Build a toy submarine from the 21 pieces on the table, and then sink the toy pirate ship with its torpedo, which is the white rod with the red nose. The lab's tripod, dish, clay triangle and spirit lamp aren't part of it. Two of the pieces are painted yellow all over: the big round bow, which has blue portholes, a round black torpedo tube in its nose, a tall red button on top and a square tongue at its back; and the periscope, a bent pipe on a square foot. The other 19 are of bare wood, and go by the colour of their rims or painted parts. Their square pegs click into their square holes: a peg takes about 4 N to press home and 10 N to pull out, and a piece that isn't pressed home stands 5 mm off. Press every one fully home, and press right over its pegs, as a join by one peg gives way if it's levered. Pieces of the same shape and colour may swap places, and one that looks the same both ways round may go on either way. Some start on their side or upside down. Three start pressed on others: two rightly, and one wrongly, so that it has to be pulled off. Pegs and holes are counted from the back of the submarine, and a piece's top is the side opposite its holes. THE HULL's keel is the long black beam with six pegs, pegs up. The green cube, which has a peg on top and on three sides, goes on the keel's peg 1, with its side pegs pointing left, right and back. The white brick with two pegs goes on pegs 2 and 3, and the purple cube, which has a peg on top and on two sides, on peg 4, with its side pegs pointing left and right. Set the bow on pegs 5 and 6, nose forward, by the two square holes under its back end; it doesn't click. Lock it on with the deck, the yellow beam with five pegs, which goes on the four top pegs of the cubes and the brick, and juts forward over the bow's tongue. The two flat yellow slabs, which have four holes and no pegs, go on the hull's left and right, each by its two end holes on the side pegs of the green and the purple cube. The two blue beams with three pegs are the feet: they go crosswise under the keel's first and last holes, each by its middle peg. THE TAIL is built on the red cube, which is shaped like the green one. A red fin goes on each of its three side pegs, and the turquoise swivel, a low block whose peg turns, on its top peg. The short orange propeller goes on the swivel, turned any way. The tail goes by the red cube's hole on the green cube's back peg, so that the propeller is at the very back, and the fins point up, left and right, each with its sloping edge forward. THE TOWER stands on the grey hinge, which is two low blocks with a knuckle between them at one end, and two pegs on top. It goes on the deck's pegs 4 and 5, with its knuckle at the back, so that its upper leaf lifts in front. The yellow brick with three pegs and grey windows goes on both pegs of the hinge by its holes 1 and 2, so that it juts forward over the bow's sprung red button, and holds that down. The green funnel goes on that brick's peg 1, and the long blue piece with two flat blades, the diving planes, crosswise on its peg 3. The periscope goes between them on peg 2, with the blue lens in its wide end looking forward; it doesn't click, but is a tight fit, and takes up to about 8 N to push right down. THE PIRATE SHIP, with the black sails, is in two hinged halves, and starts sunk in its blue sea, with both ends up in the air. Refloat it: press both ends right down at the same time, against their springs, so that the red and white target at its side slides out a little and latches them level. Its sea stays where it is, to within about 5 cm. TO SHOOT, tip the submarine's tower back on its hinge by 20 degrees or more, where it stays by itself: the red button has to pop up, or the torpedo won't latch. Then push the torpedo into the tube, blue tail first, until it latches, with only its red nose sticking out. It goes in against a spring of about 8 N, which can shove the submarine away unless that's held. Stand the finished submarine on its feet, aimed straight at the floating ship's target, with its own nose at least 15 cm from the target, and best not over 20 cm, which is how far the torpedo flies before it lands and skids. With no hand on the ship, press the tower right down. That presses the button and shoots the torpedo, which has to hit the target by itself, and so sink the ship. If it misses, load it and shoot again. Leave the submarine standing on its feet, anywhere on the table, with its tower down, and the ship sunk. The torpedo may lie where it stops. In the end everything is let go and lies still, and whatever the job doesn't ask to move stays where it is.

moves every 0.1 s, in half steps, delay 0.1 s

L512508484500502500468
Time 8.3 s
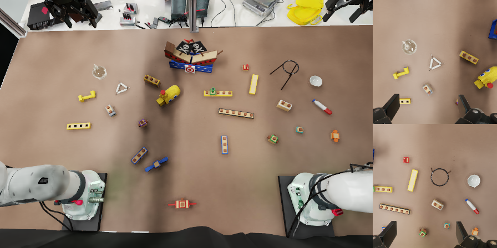C571 R622626382494600496600506500087e630567266 L397632392496600499600504499088e370569277

L526518467500506500468
L553534432500512500470
L575546401501518498487
L592556371503524499500
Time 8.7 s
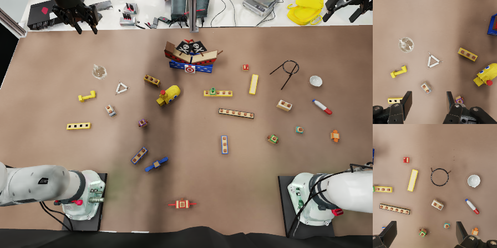C571 R622626382494600496600506500087e630567266 L399635390496600497600504497056e370568277

L596562350503530499500
L594564342504534500500
L592566341506536499500
L588568343506540499500
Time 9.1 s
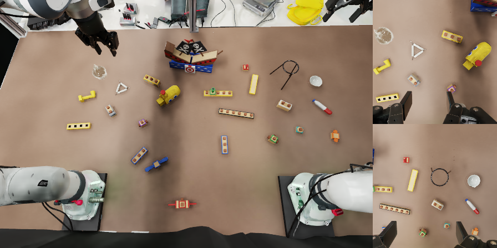C571 R622626382494600496600506500087e630567266 L418645370497600496598503481056e373565263

L588570347506542499500
L588570352506544499500
L588568355505546496500
L589568357505548496500
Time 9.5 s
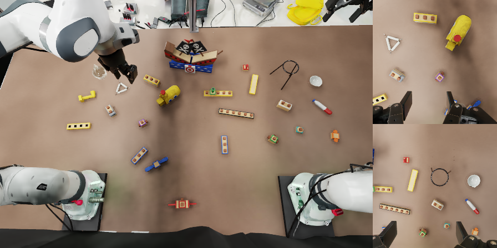C571 R622626382494600496600506500087e630567266 L434657347496600497592502460056e375565249

L590566358505548496500
L589566360505548496500
L591566361505550496500
L588564359505550496500
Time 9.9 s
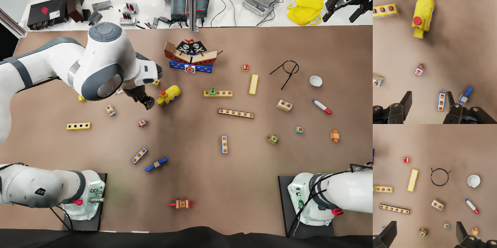C571 R622626382494600496600506500087e630567266 L450668325497600497579501439056e375565242

L582564357503552495500
L575566353503550495500
L570566350503550495500
L562568347500550496500
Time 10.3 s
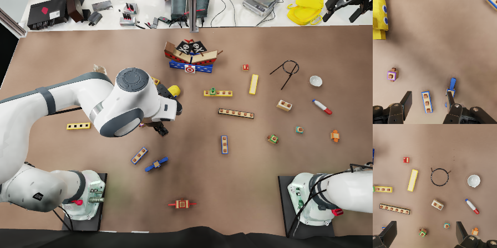C571 R622626382494600496600506500087e630567266 L463678303497600499561501421056e375566238

L558570342500550496500
L555572340499548494500
L556574339498546496500
L555576336496542495500
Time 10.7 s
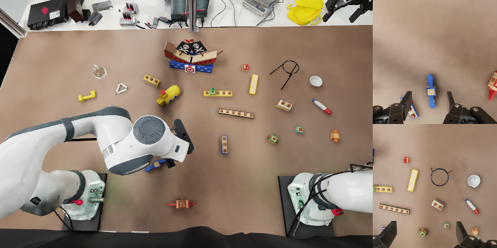C571 R622626382494600496600506500087e630567266 L472688278498600501539502408056e375566237

L557576337497540498500
L557576340497536498500
L558576338497534498500
L561570345492528497500
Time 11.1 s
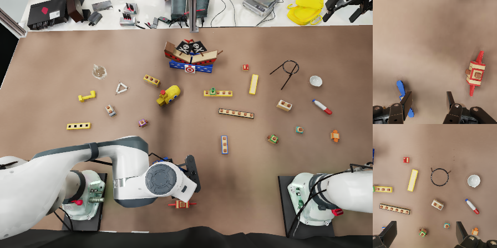C571 R622626382494600496600506500087e630567266 L478699255499600504518505402056e381566243

L564564351488522497500
L557562373484516499500
L550562396486510500500
L538560437490506501500
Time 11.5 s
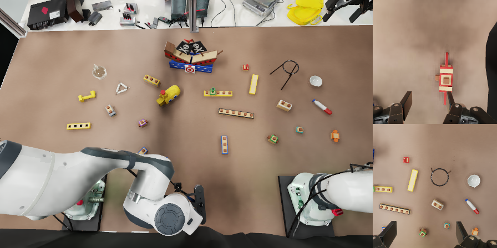C571 R622626382494600496600506500087e630567266 L484708234500600504505504400056e394570260

L529554466493502500500
L523534486
L519514496
L519500500
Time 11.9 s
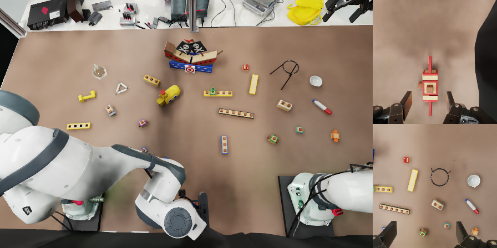C571 R622626382494600496600506500087e630567266 L486717228498600499503499400056e404576268

L519494500
L517494499503500495500
L514494500
L513496499
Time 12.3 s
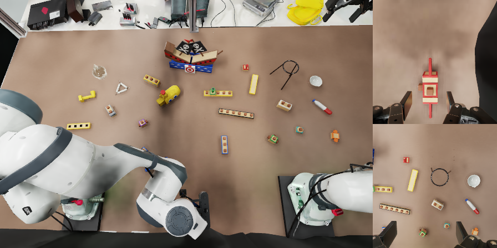C571 R622626382494600496600506500087e630567266 L487717228499600499503499400056e405576268

L507498500
L504500500
hold
hold
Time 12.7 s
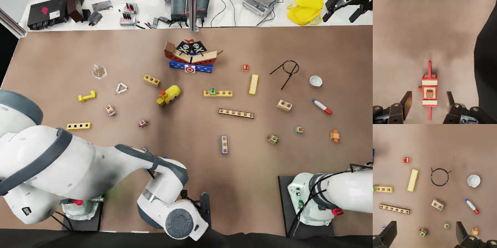C571 R622626382494600496600506500087e630567266 L488716228500600500503500400056e405576268

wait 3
Le495492471
Le492484442
Le485478417
L496488502e473472397
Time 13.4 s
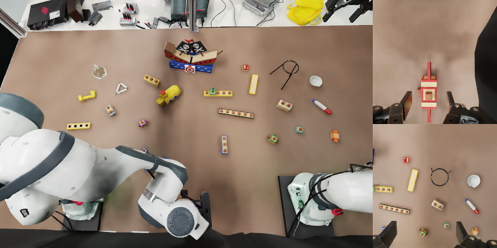C571 R622626382494600496600506500087e630567266 L488719228499600499504499400056e406576265

L498478503
L498476503
L491488506
L484508514
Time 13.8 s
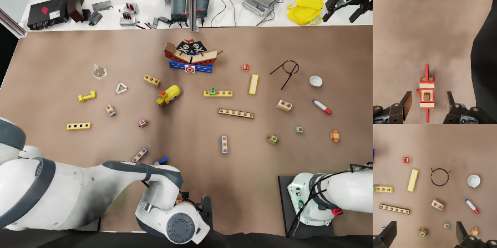C571 R622626382494600496600506500087e630567266 L490715226502600501503501400056e403573254

L486520515497498505500
L493520507
L500514496
L505508489
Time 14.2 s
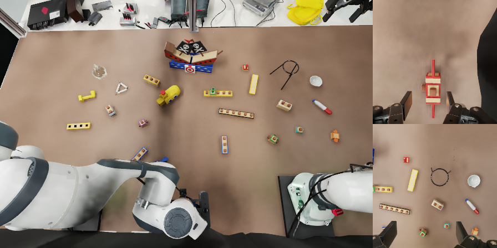C571 R622626382494600496600506500087e630567266 L487716230500600501504501400056e401572254

L507506485
L508504488
L507504493
L507502497
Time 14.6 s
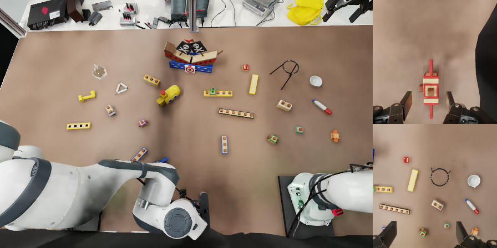C571 R622626382494600496600506500087e630567266 L487716229500600500503500400056e402573254

L508500498
L507498500
L506498502
hold
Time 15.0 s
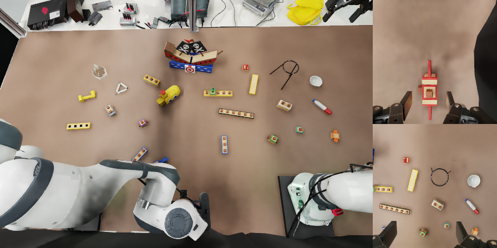C571 R622626382494600496600506500087e630567266 L488717228500600499503499400056e403573254

hold
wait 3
L497512501
L499526502
L499536502
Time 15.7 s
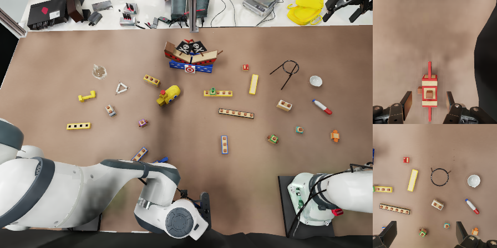C571 R622626382494600496600506500087e630567266 L488717228500600499504499400056e403573254

L503544502
L508544503
L509544501
L509540501
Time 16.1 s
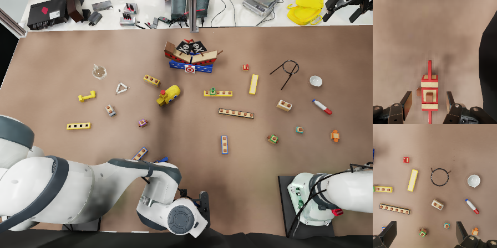C571 R622626382494600496600506500087e630567266 L487722229498600499504499400056e406575255

L509536501
L509532501
L510530499
L510528499
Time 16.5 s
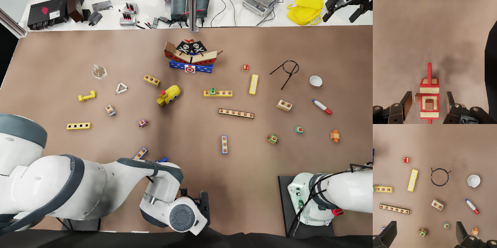C571 R622626382494600496600506500087e630567266 L487728229498600499504499400056e411578256

L510526499
L509518501
L509516501
L507516500
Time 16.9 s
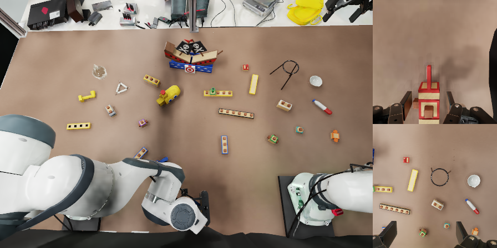C571 R622626382494600496600506500087e630567266 L487732229498600499504499400056e414580256

L507516500
L507516500
L508512498
L508510498
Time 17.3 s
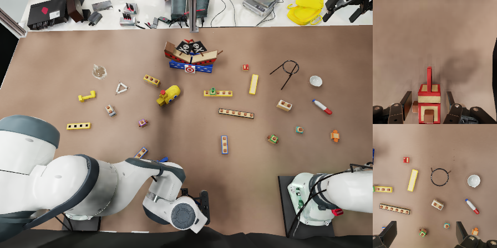C571 R622626382494600496600506500087e630567266 L487734229498600499504499400056e415581256

L508506498
L506504499
L506502499
L506500499
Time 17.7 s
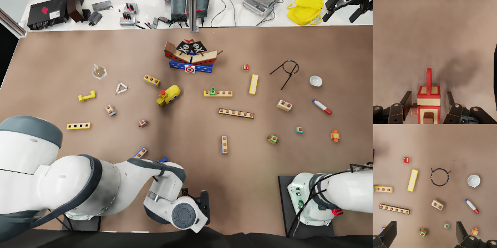C571 R622626382494600496600506500087e630567266 L488735229498600499504499400056e416582256

L506500499503500495460
L506500499503500495460
L503500499502500497460
L501500498501502498463
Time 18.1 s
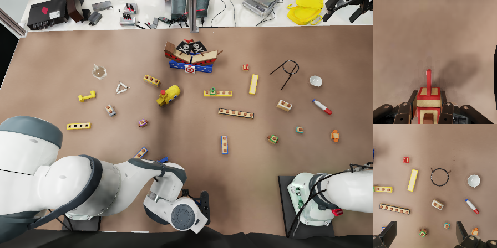C571 R622626382494600496600506500087e630567266 L488735229499600500504500400038e416582256

L500500500500500500469
L500500500500500500469
L499500502500500500469
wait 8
L499480502
L499458502
L520428520
L542400539
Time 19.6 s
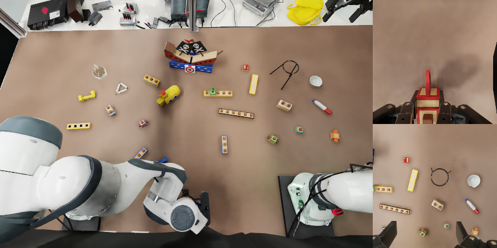C571 R622626382494600496600506500087e630567266 L489734229500600500504500400032e416582256

L574404573499504502490
L601420598499506502490
L615448609498508503490
L622476606497508505490
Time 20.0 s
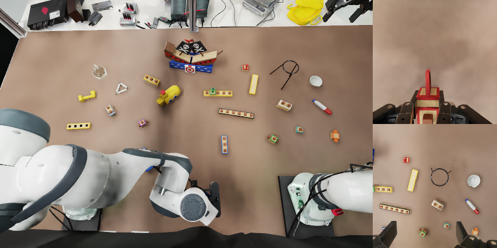C571 R622626382494600496600506500087e630567266 L499723238502600502503502400032e412579258

L617502591494508506490
L612522577493508507490
L585548549493506507490
L563562528493504507490
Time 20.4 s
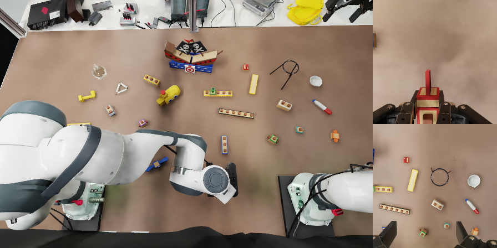C571 R622626382494600496600506500087e630567266 L517720258503600503501502400032e418585265

L536562507494504506490
L521552497497506505490
L514528493498506503490
L513506494
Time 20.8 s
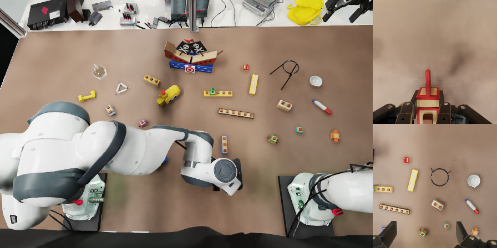C571 R622626382494600496600506500087e630567266 L521731261500600500501500400032e426594269

L513494494
L512488496
L510488495
L509490494
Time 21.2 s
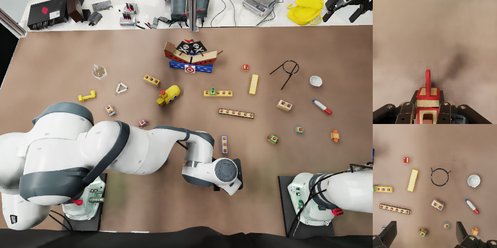C571 R622626382494600496600506500087e630567266 L522732261500600500501500400032e427595269

L506492494
L500494496
L497498498
L496498500
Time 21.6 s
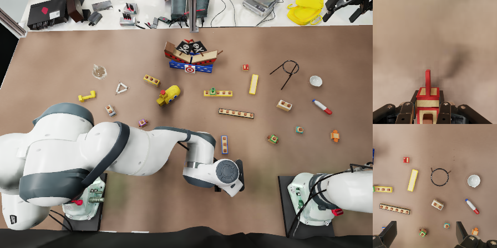C571 R622626382494600496600506500087e630567266 L523731260501600500498500400032e427595269

L496500500
hold
hold
hold
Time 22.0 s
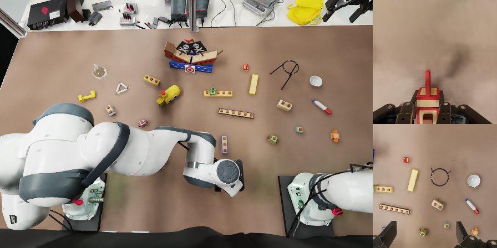C571 R622626382494600496600506500087e630567266 L523731260500600500498500400032e427595269

hold
L499504497
L500508500
L500514500
L500518500
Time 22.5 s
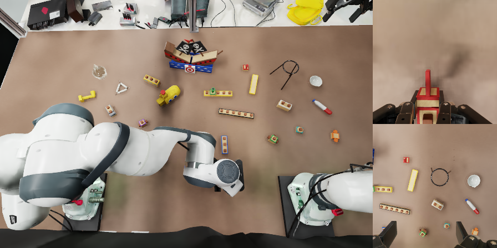C571 R622626382494600496600506500087e630567266 L523731260500600500498500400032e427595269

L501518498
L502518497
L505516496
L507514497
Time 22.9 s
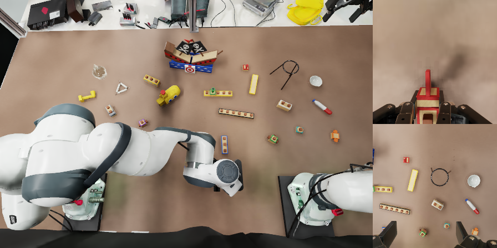C571 R622626382494600496600506500087e630567266 L522733260499600500498500400032e428596269

L508514498
L510514499
L510512499
L510510499
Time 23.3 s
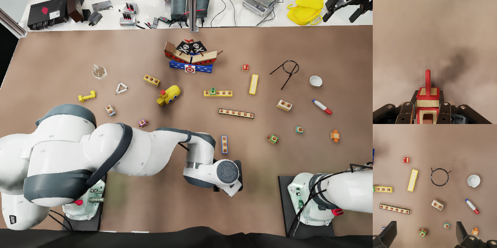C571 R622626382494600496600506500087e630567266 L522734260498600500498500400032e428596269

L510508499
L510508499
L510508499
L510506499
L507506500
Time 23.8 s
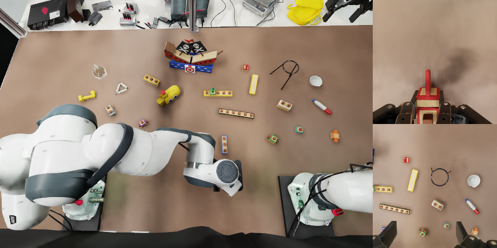C571 R622626382494600496600506500087e630567266 L522734260499600500499500400032e428597269

L504504500
hold
hold
hold
R504518486500500500468 L500498500
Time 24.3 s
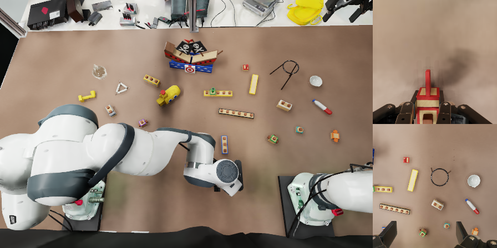C571 R622626382494600496600506500087e630567266 L523735260500600499499499400032e429597269

R507536474498502499468 L500496500
R516574446496504500469 L499496502501500498518
R522602421496508500485 L499496502501500498518
R532628395496510500500 L497498501501500498518
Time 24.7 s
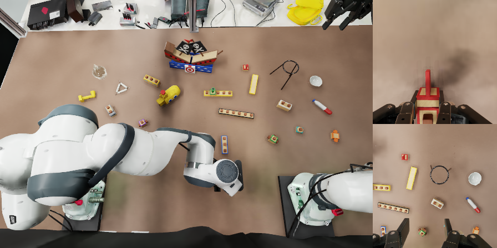C571 R622631380494600494600506500055e630567265 L523735260500600499499499400032e429597269

R535640375494514498500 L496498502502500501510
R537646364494516498500 L494476501
R533646362492518497500 L493454503
R534646365492518497500 L480410509502496501500
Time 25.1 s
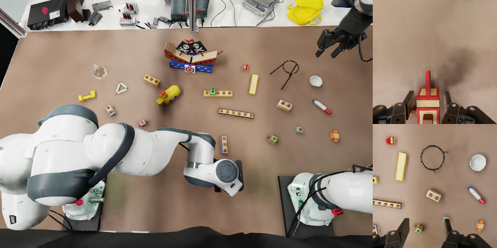C571 R627655365493599487600506494055e630565256 L524734260501600499499499400049e428596269

R535646368492520497500 L464370512
R535646371490520496500 L412358527500484504500
R536644373492518495500 L361362539497474505500
R536642376492518495500 L314388554497462505500
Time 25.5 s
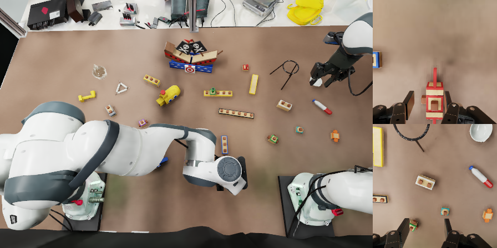C571 R631678347493598481599505485055e631565250 L523720262503600500502500400049e422589268

R536638381494516494500 L285412562498456506500
R534628391494514494500 L274428560500448504500
R534618403497512493500 L279434556501444503500
R528602423497508493500 L285436555502442501500
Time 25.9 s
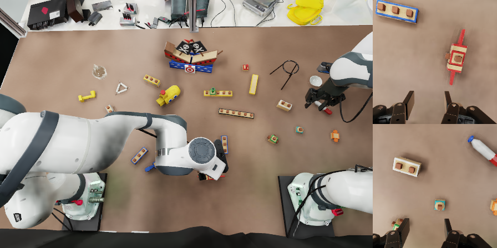C571 R635698332492597476598503478055e631565249 L503709272500600499519499402049e405576265

R526594441499506494500 L289436555503440499500
R521576464499504494500 L294436558503442499500
R516564482 L297438558503444499500
R514542493 L310442552503450499500
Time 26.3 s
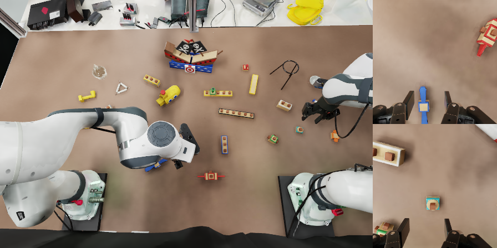C571 R637713321492597475597502475055e632565253 L473700282499600499548500412049e381566254

R513524499 L323446543501456498500
R512512500 L348454533501464498500
R511504502 L368460525500472500500
R511500502 L396470514498480499500
